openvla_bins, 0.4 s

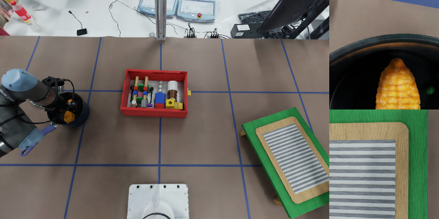R 647 121 537, -9 38 92, 95 -25 20, 43. L -479 14 787, -1 36 93, 98 -16 7, 35. Camera 788, 1 -36 -93

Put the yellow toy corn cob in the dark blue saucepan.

128 128 128 128 128 128 127 127 129 131 128 128 128 1
